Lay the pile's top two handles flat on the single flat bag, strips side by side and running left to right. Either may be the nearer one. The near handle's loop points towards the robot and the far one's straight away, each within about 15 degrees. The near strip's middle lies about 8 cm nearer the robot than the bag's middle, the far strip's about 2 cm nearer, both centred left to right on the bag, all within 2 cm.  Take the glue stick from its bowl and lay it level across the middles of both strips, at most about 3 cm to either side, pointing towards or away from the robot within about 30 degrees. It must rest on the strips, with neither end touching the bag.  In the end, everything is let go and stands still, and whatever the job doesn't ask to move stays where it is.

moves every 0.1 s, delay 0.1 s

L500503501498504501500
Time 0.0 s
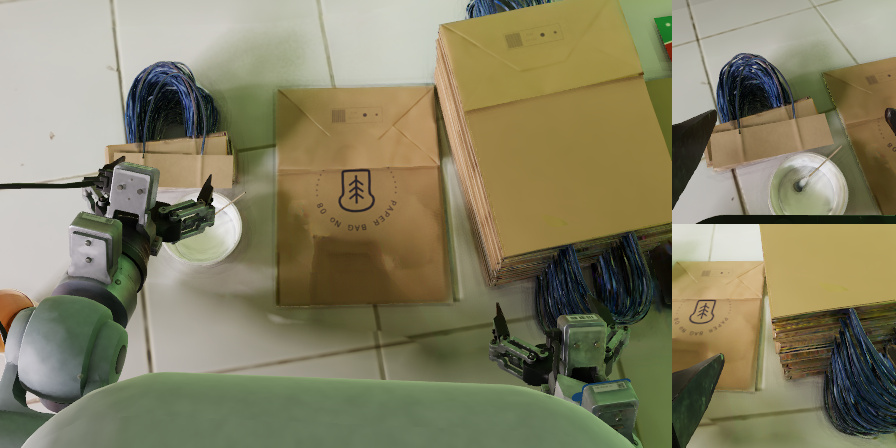C574 R558746300494561579600498509102e574664158 L452742339516558580598503479101e421688192

L499506502495508503500
L496510504492514507491
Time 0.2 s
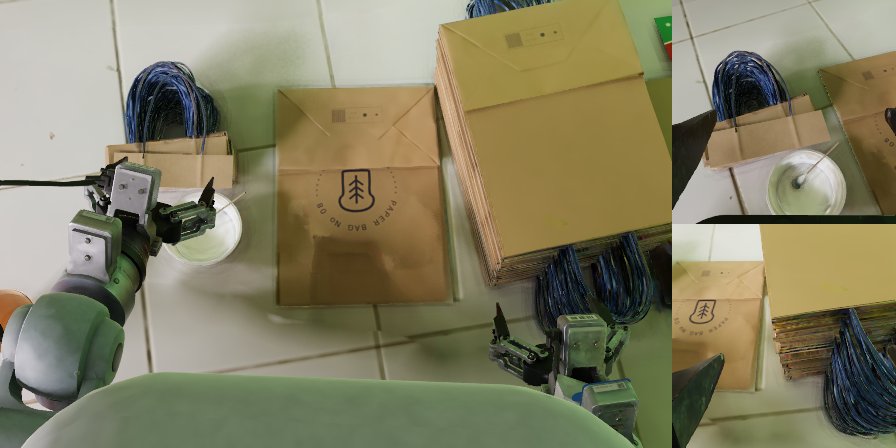C574 R558746300494561579600498509102e574664158 L452743339518561577597503475101e418688194

L496513505489519509491e444492545
L495516507488522511486e436485558
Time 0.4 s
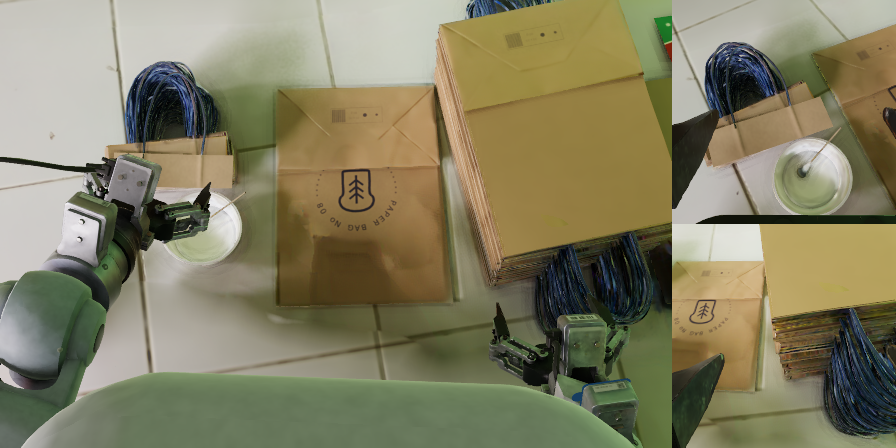C574 R558746300494561579600498509102e574664158 L452746339524567570593506463097e409687201

L495518509488525514491
L494520508489525516487
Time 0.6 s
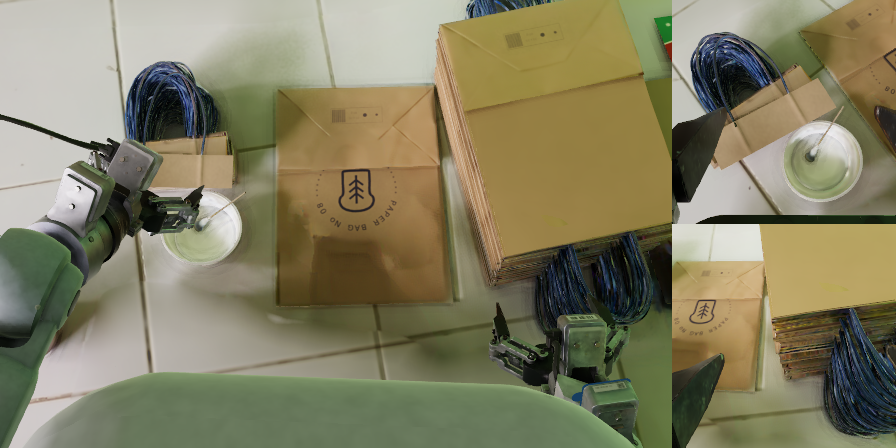C574 R558746300494561579600498509102e574664158 L452749340530575559585508447089e395682214

L489522508491526519491
L493523505492526519486
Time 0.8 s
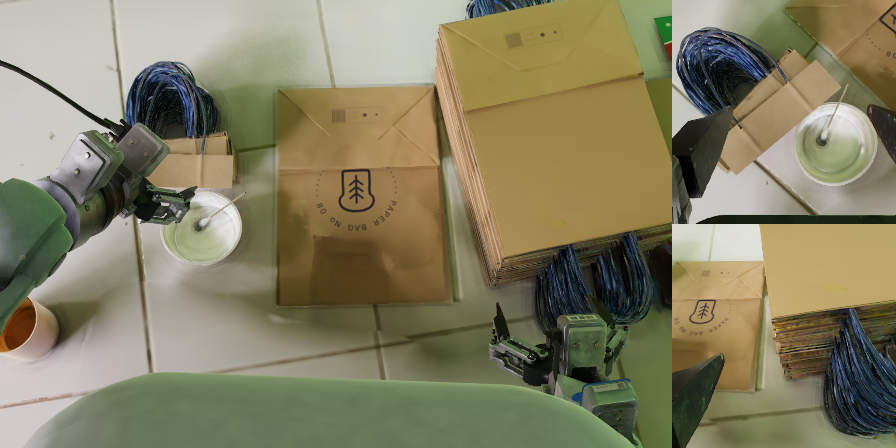C574 R558746300494561579600498509102e574664158 L450753342530582548572513432082e379671233

L492522507493525519490e488459577
L491521509496525520486
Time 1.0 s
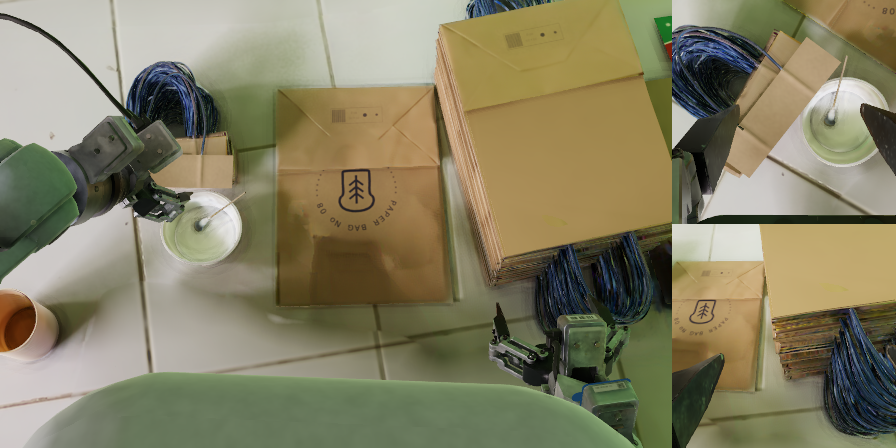C574 R558746300494561579600498509102e574664158 L449758342527589537556517419074e375662249

L491520510498525521491
L495519507499522518488e513487545
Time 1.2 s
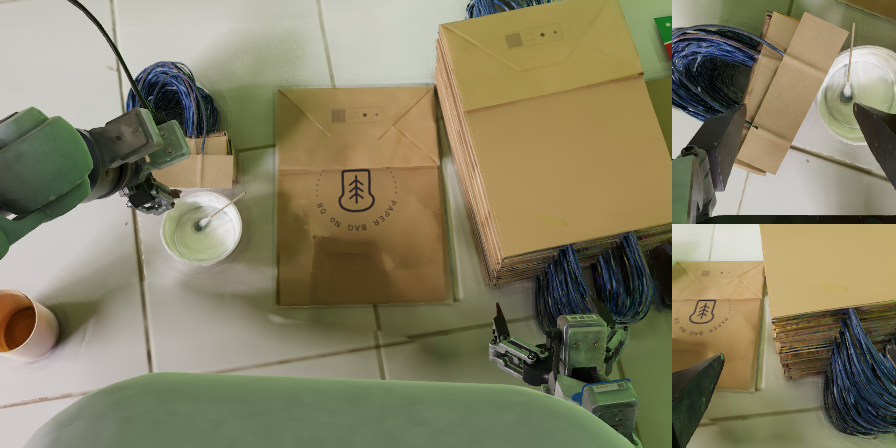C574 R558746300494561579600498509102e574664158 L447762344520593531537522410066e375657261

L495517507501520517492
L495515505501516514490
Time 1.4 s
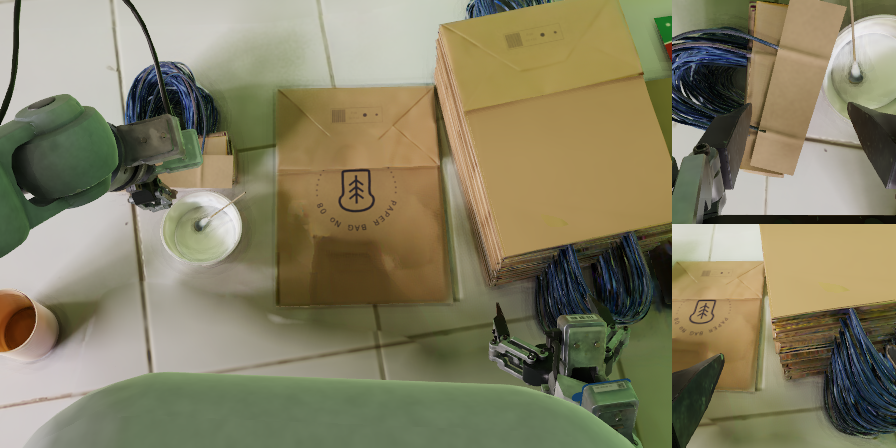C574 R558746300494561579600498509102e574664158 L446765346512595528519526405060e378655270

L498513503501513511494
L497509504502509508494
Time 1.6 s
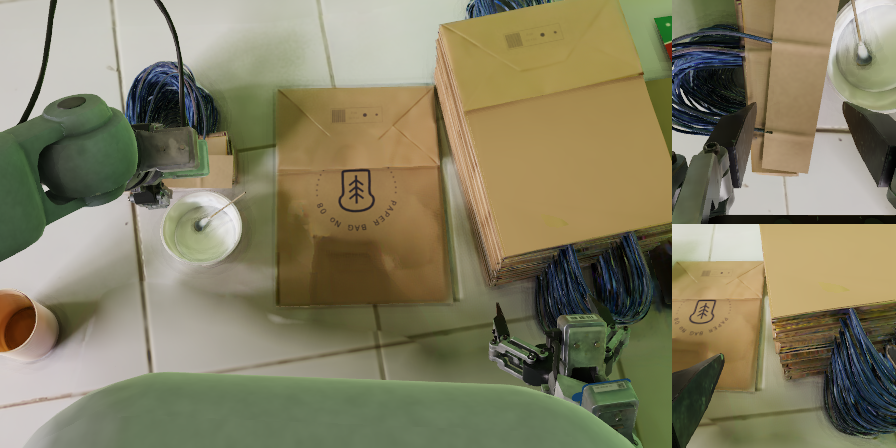C574 R558746300494561579600498509102e574664158 L446768347506596528506528404054e380655274

L499507502502507506500
L499503501501504503500
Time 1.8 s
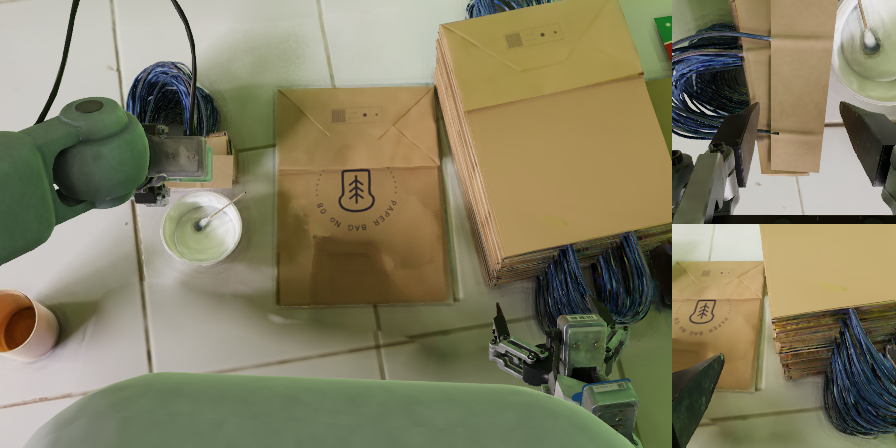C574 R558746300494561579600498509102e574664158 L445770348503596529498529404051e382655276

hold
hold
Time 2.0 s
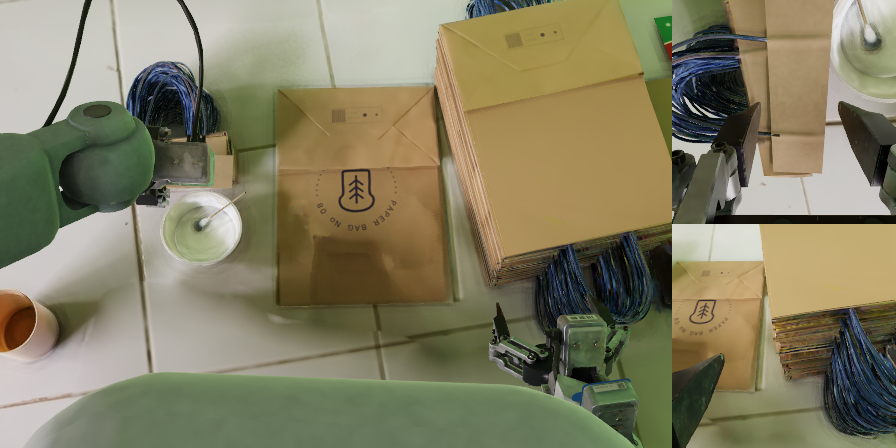C574 R558746300494561579600498509102e574664158 L445770347502595530496530405050e382655277

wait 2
L501508501
L501515502500499500500
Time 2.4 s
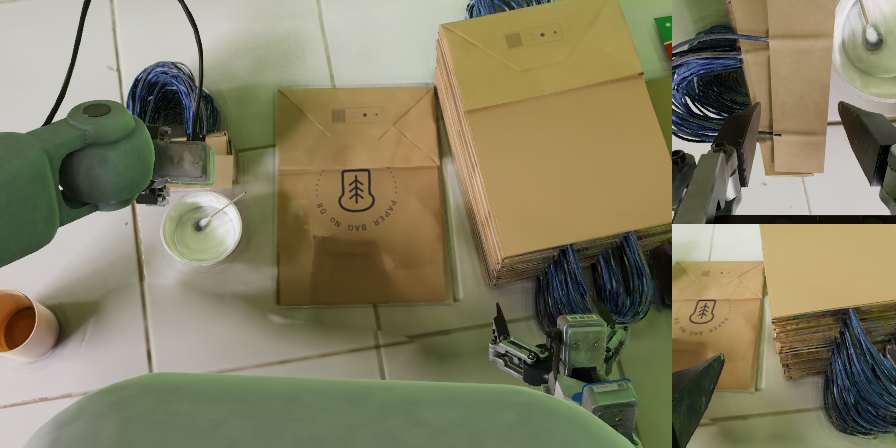C574 R558746300494561579600498509102e574664158 L445771348502595530496530405050e382655277

L501518502
L500517503
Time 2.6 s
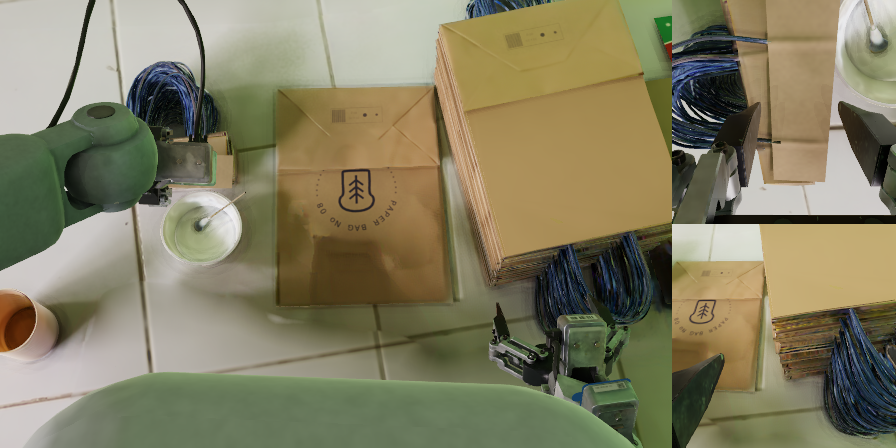C574 R558746300494561579600498509102e574664158 L445774348502595530496530405050e384656278

L499512504
L499508502
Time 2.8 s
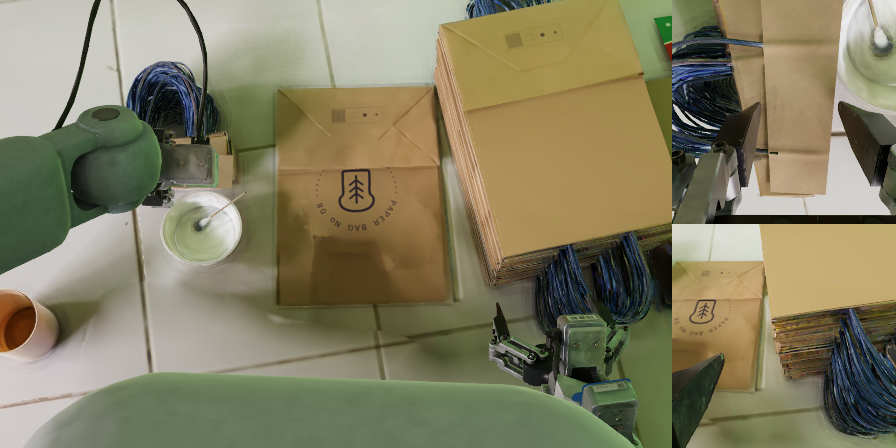C574 R558746300494561579600498509102e574664158 L445777349502595530496530405050e385658278

L500505501
L501503500
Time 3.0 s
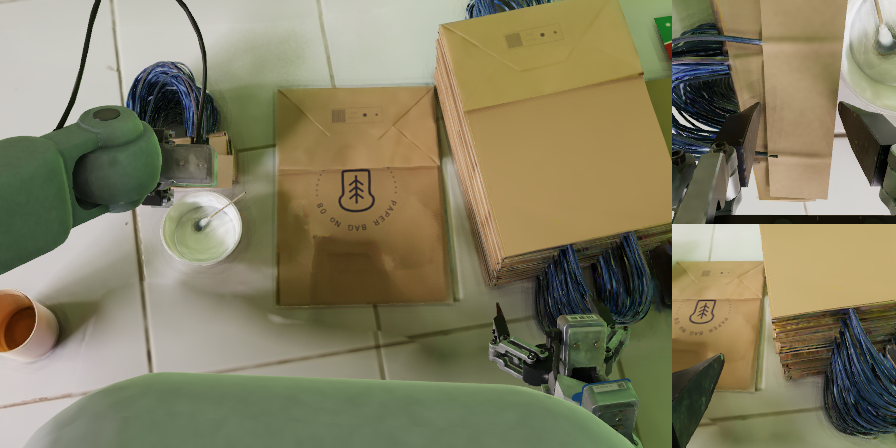C574 R558746300494561579600498509102e574664158 L445778350502595530496530405050e386659278

hold
L501501500
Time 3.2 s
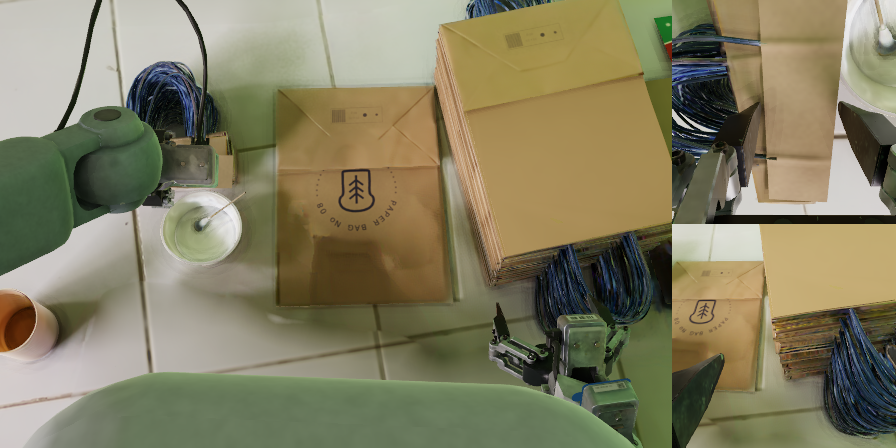C574 R558746300494561579600498509102e574664158 L445779350502595530496530405050e386659278

L501501500500500500480
L501501500500500500480
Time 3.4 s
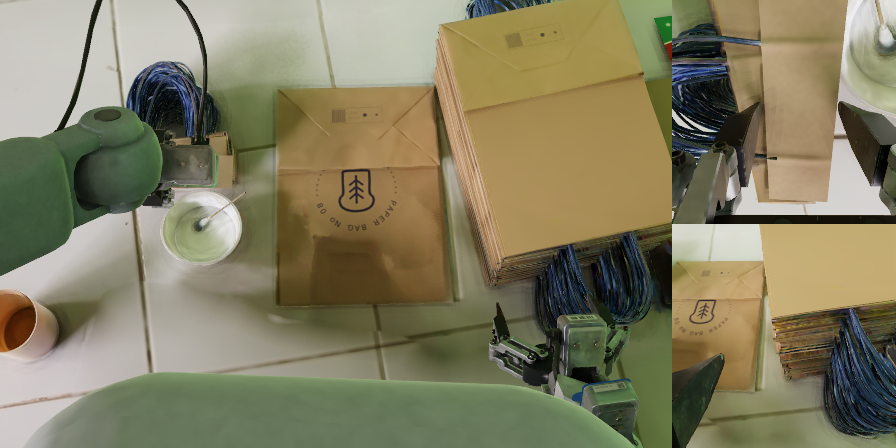C574 R558746300494561579600498509102e574664158 L445779350502595530496530405047e386659278

L501500500500500500487
L500500500500500500488
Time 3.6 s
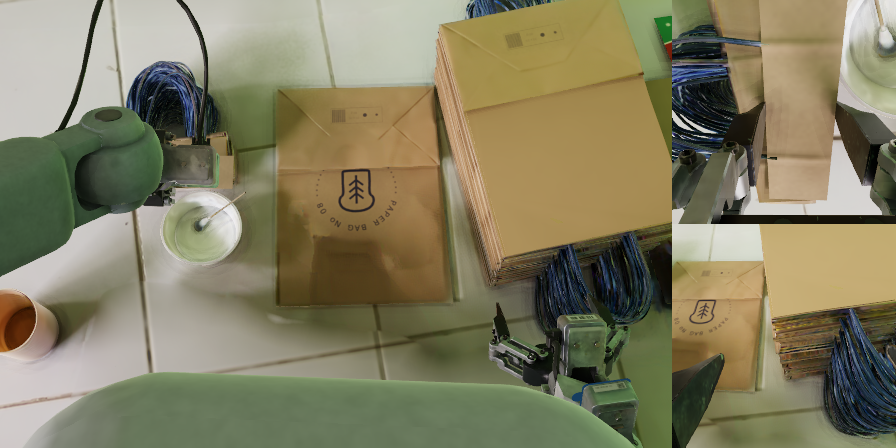C574 R558746300494561579600498509102e574664158 L445779350502595530496530405043e386659278

L500500500500500500488
L500500500500500500488
L500495500
L500490500
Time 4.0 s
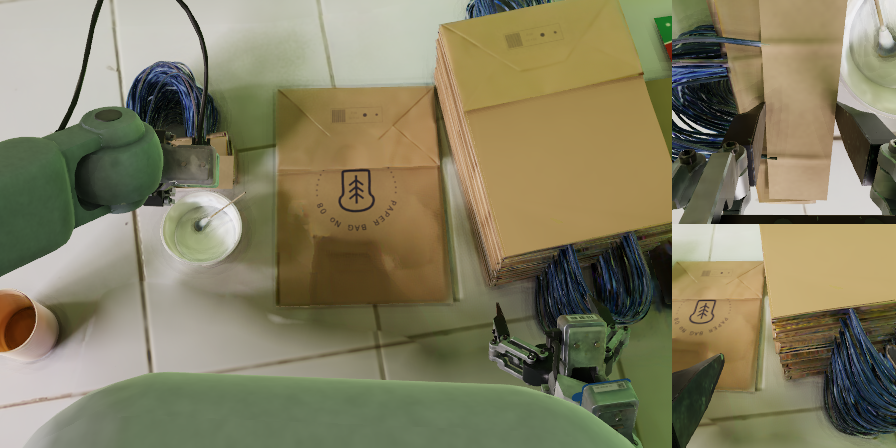C574 R558746300494561579600498509102e574664158 L445779349502595530496530405043e386659278

L501484501
L501481501
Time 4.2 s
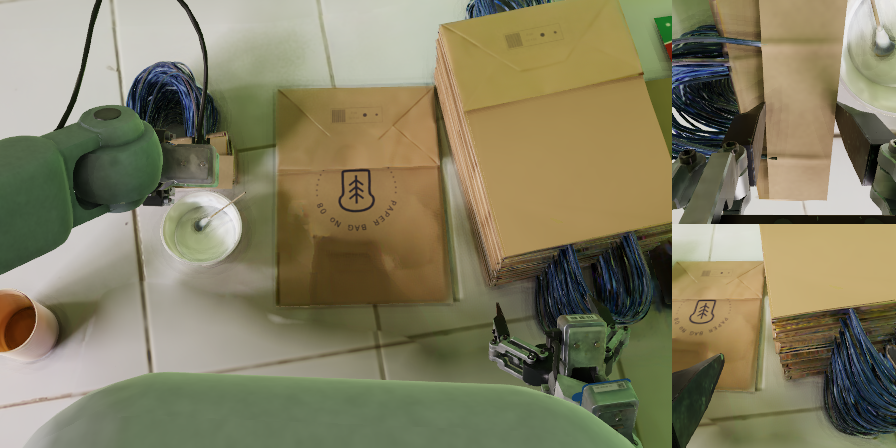C574 R558746300494561579600498509102e574664158 L445777349502596529496530405043e385658278

L501487501
L501495501
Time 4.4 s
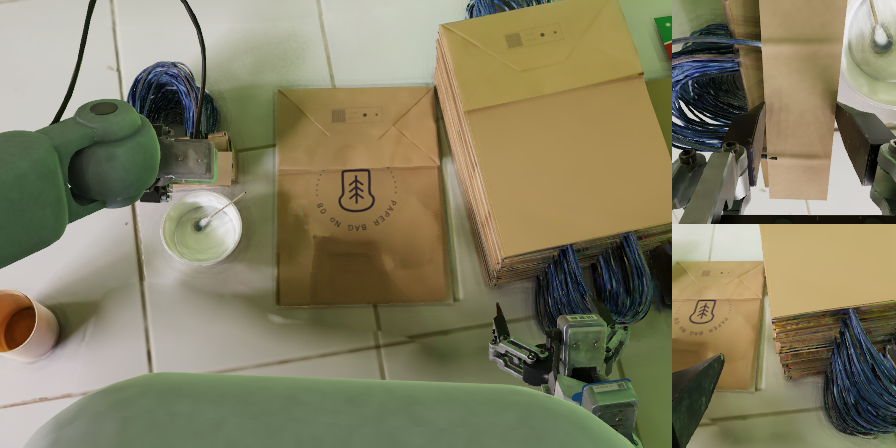C574 R558746300494561579600498509102e574664158 L445774349502596530497530405043e384656278

hold
hold
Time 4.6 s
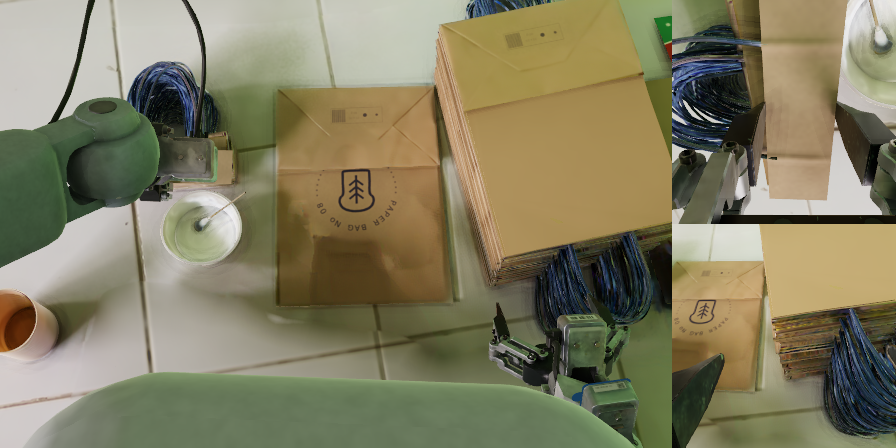C574 R558746300494561579600498509102e574664158 L446773349502595530496530405043e384656278

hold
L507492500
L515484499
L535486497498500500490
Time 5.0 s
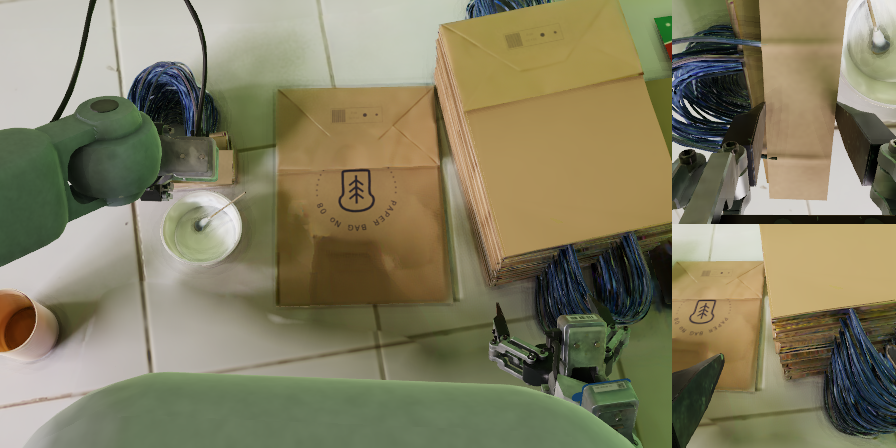C574 R558746300494561579600498509102e574664158 L447771349502596529496529404042e384657278

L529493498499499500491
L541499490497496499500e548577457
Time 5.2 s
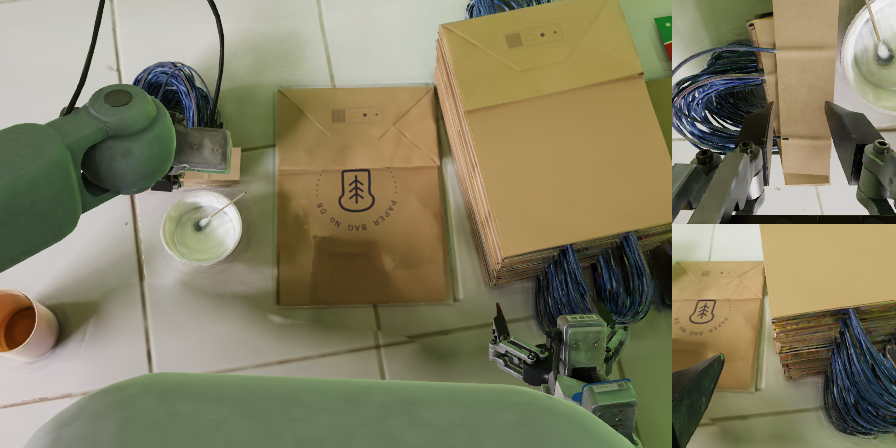C574 R558746300494561579600498509102e574664158 L452768351501595530493530405032e388665274

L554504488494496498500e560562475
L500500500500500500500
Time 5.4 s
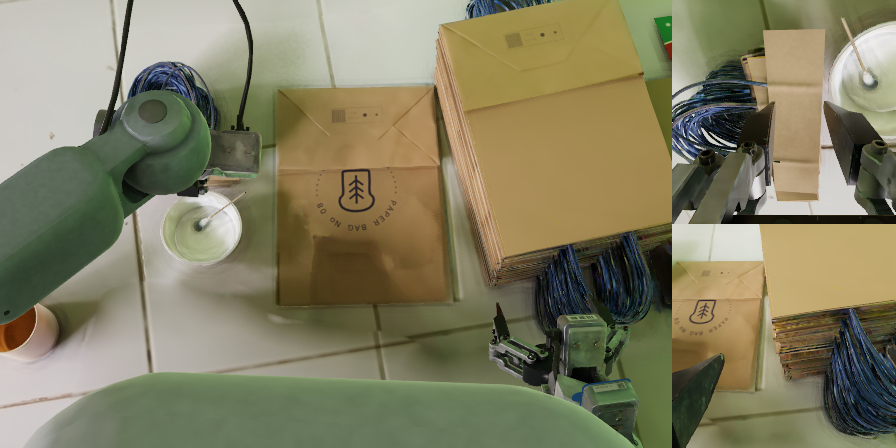C574 R558746300494561579600498509102e574664158 L461768348500596527495527404031e397679266

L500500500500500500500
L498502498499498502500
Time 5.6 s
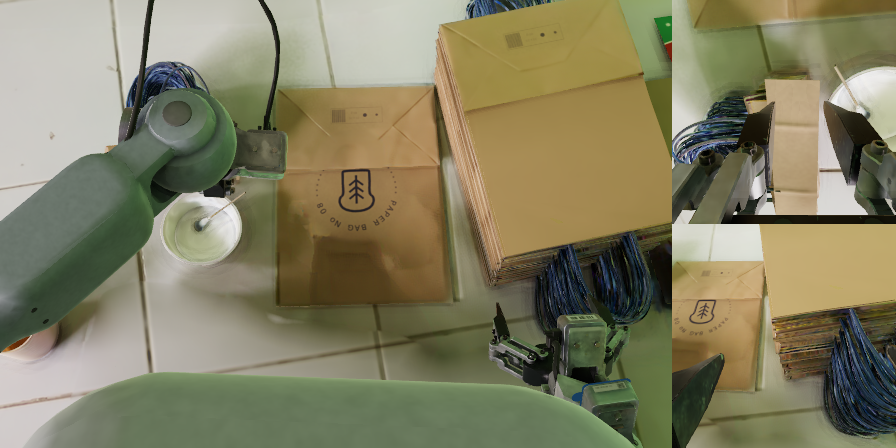C574 R558746300494561579600498509102e574664158 L462768348501596527495527404031e402684264

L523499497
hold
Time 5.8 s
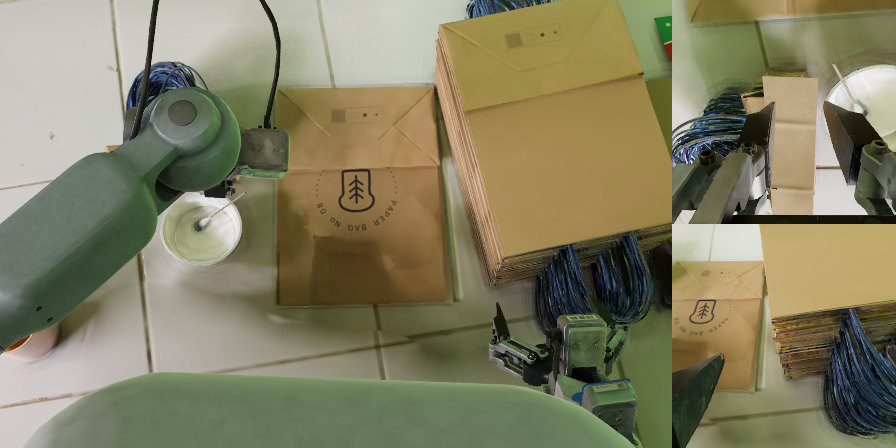C574 R558746300494561579600498509102e574664158 L465768347501596526495526404031e403684264

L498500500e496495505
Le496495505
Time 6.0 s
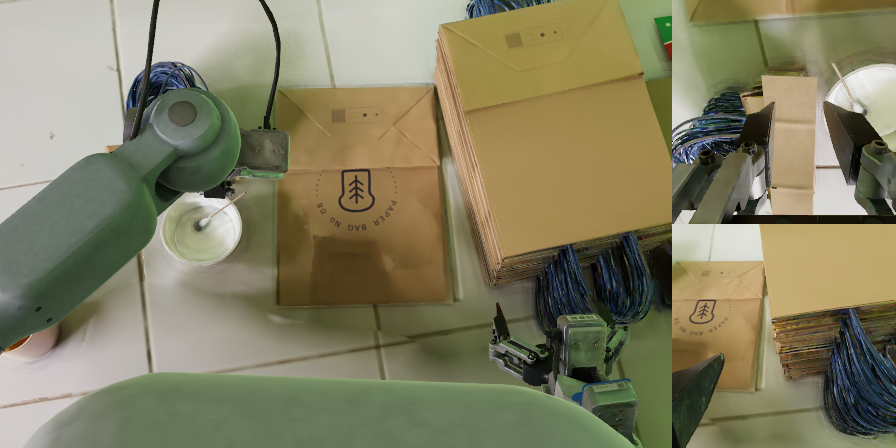C574 R558746300494561579600498509102e574664158 L465768347501597526495526404031e402684265

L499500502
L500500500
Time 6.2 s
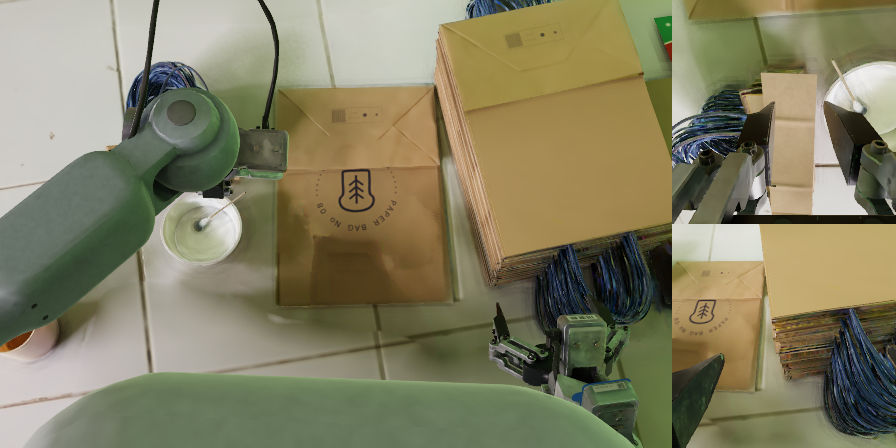C574 R558746300494561579600498509102e574664158 L465768347501596526495526404031e402683265

hold
hold
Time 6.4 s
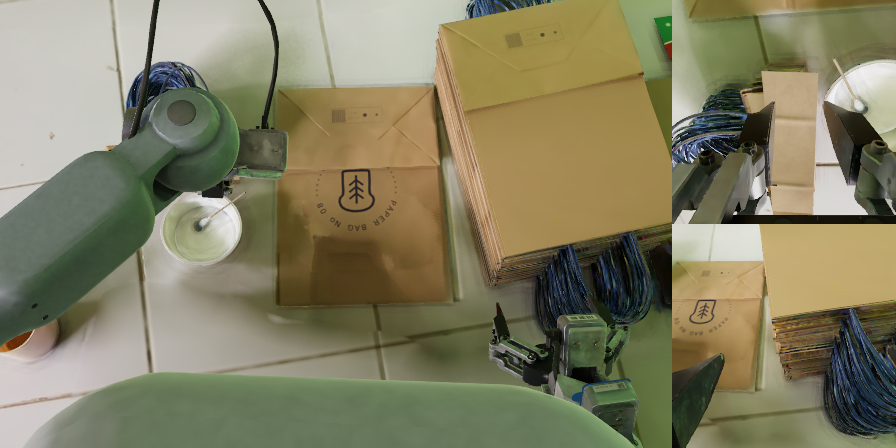C574 R558746300494561579600498509102e574664158 L464768348500596526495526404031e402683265

hold
hold
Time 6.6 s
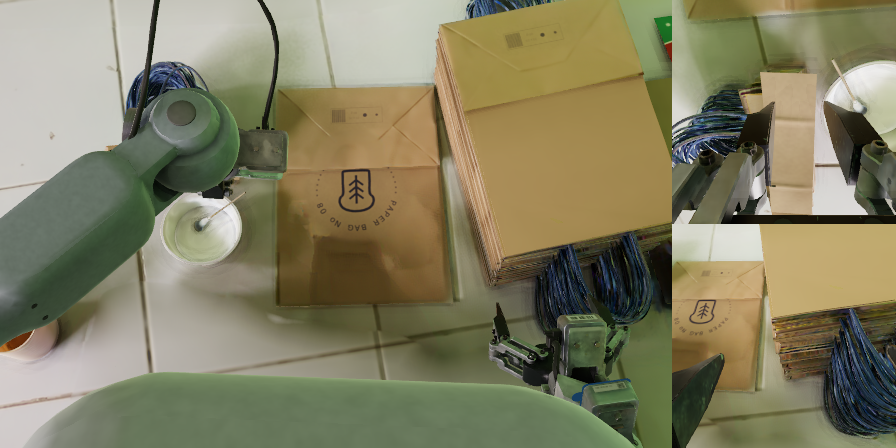C574 R558746300494561579600498509102e574664158 L465768347501597526495526404031e402683265

hold
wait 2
L489501503497499499519
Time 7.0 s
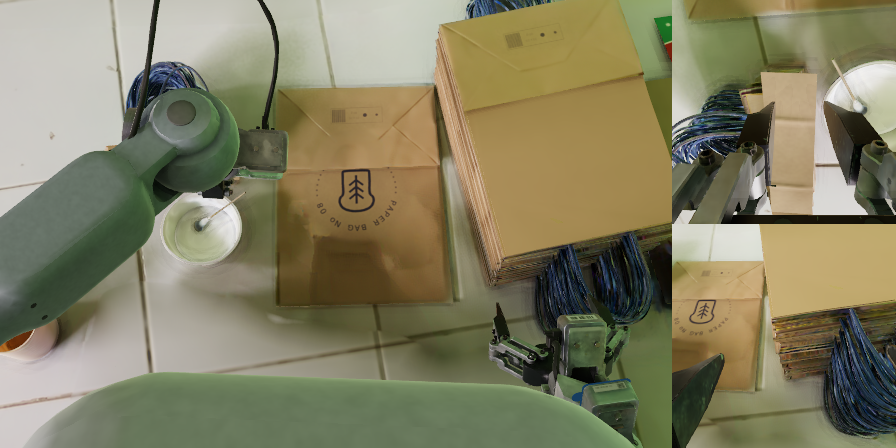C574 R558746300494561579600498509102e574664158 L465768347501596526495526404031e402683265

L479501505495499499519
L464501510494499501513
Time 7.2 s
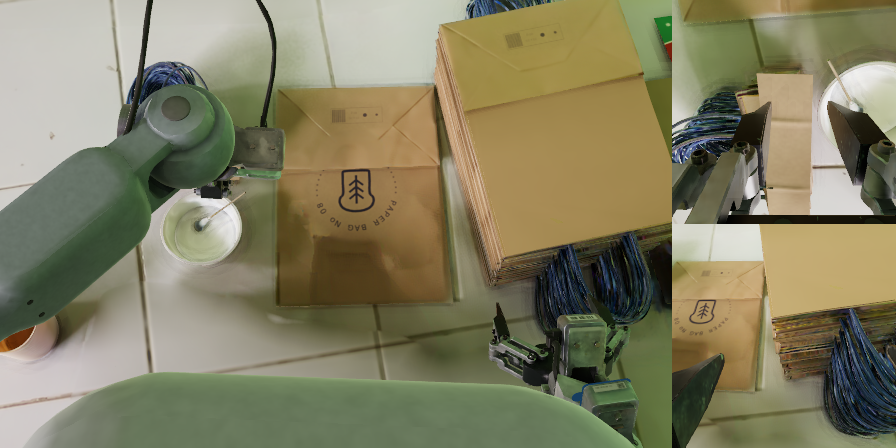C574 R558746300494561579600498509102e574664158 L463768347502597524495524403041e401682266

L462502509493499500500e495496501
L467502508494498500500e498499500
